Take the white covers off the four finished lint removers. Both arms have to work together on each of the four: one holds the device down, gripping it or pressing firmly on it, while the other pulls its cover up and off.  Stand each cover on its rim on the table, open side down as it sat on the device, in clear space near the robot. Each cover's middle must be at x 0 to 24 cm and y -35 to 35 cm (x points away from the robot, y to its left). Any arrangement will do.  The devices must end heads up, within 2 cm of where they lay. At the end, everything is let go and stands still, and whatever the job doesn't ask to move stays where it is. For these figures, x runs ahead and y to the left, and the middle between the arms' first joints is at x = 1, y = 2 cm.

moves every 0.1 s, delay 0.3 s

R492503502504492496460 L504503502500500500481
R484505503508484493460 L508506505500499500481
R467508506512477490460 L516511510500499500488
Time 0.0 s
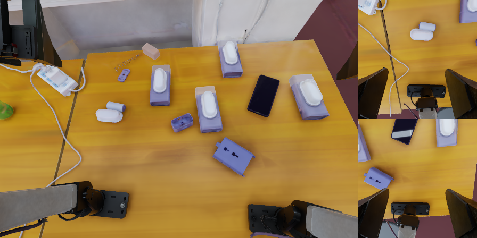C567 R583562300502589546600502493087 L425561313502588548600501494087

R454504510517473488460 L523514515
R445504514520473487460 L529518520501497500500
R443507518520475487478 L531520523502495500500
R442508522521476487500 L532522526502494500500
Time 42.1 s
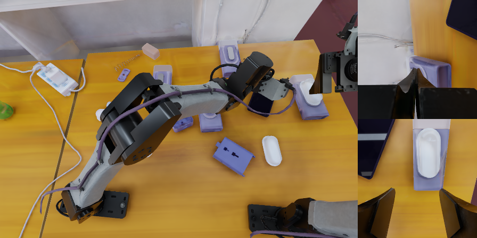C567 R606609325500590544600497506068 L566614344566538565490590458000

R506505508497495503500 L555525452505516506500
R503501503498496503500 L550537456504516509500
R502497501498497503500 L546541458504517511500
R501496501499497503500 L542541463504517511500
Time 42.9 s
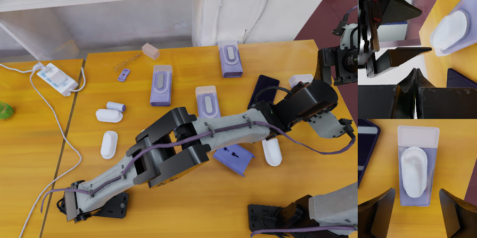C567 R610614330499591541600498509068 L597605322583527548482596477000

R492501498498497504500 L524541477505521511500
R493503496497498503500 L517536480503516509500
R496501498 L510536485501511508500
L505538487499507508500
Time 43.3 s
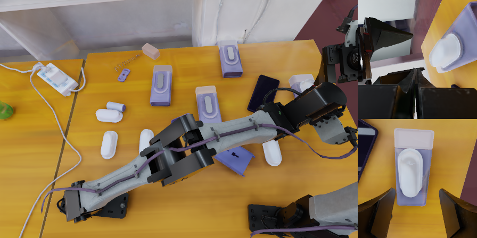C567 R610612330496591540599500510068 L605608319588529537474596487000

R501499502 L504541489498505507500
R502499502 L503540490498504507500
R502499502 L503539491498504507500
R502499502 L502536493498503506500
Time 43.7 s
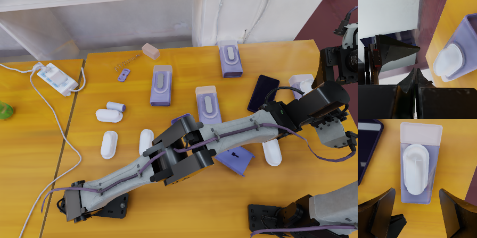C567 R610613329495592539599501511068 L606607317590529533473596490000

R502500501 L501524494499502504500
L501507496
L502496497
L501495497
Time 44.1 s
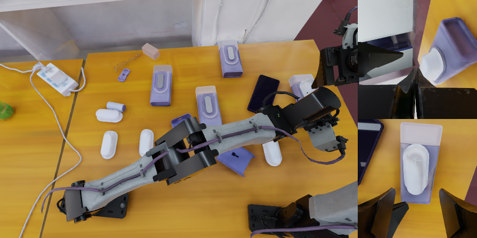C567 R610613329495592539599501511068 L606618316589535530467594488000

L501495498
L501495499
L500495500
L500495501
